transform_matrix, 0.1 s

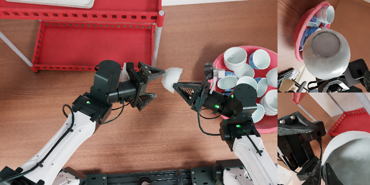R 271 -98 248, 50 86 -9, 58 -41 -70, 4. L 285 -35 236, 28 -89 -37, 44 -23 87, 96. Camera 33 38 899, 33 -2 -95, -6 -100 0
right matrix: 0.641 0.583 0.499 0.271 -0.301 -0.407 0.862 -0.098 0.706 -0.703 -0.085 0.248; gripper: 0.004
left matrix: 0.854 0.440 0.277 0.285 0.405 -0.229 -0.885 -0.035 -0.326 0.868 -0.374 0.236; gripper: 0.096

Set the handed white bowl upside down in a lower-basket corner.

right matrix: 0.645 0.593 0.482 0.264 -0.294 -0.390 0.873 -0.096 0.705 -0.705 -0.077 0.244; gripper: 0.000
left matrix: 0.860 0.436 0.265 0.284 0.389 -0.223 -0.894 -0.040 -0.330 0.872 -0.362 0.242
